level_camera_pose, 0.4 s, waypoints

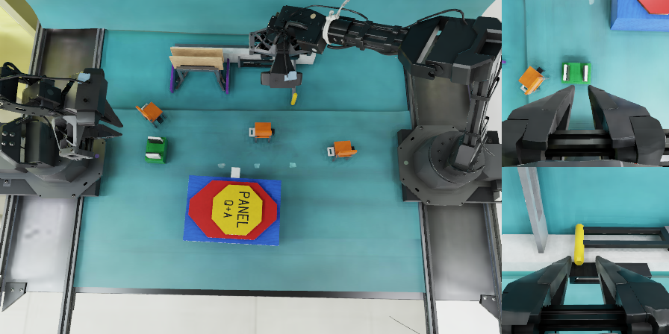R 73 808 488, -1 98 22, -100 -1 1, 24. L -261 642 224, 49 87 0, -1 0 -100, 13. Camera 869, 0 97 22, 100 0 0
R518702372499598522400499501024 L435660306549587500499500400013

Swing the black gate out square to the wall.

R520705371501598521400501501017 L435660306549587499498501400012
